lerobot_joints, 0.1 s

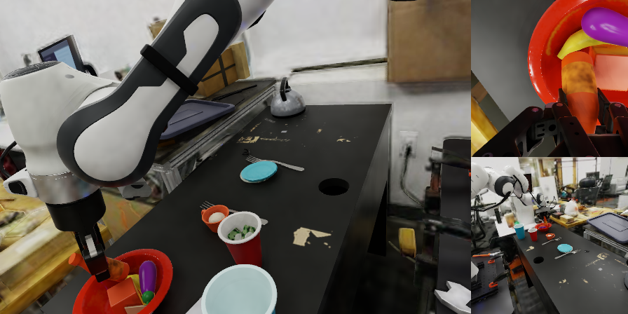R joints 10 60 28 -71 -31 134 -22, 698 388 89, 15 10 -98, -88 46 -9, 32. Camera 231 542 445, 53 -71 -46, -84 -49 -22
{"j1.pos": 9.8, "j2.pos": 59.5, "j3.pos": 27.8, "j4.pos": -70.8, "j5.pos": -31.4, "j6.pos": 133.9, "j7.pos": -21.5, "grip.pos": 37}

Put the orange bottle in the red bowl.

{"j1.pos": 11.9, "j2.pos": 64.6, "j3.pos": 26.7, "j4.pos": -64.4, "j5.pos": -32.1, "j6.pos": 134.2, "j7.pos": -21.8, "grip.pos": 0}
